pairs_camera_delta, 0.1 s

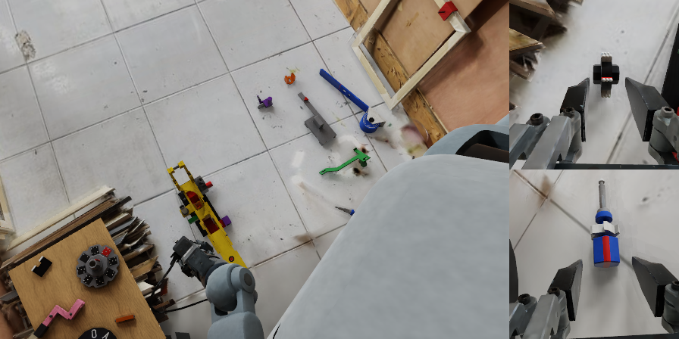R 335 128 1172, -71 39 59, 28 -61 74, 45. L -191 212 1120, -48 -11 87, 62 -74 24, 31. Camera 1181, 0 -32 -95

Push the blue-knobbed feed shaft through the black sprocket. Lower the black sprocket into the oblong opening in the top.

R: position x=-6 y=+0 z=+2 rotation rx=+0.1 ry=+0.2 rz=+0.5 grip=-10 | L: position x=-3 y=+1 z=+5 rotation rx=-0.1 ry=+0.1 rz=+0.5 grip=-9
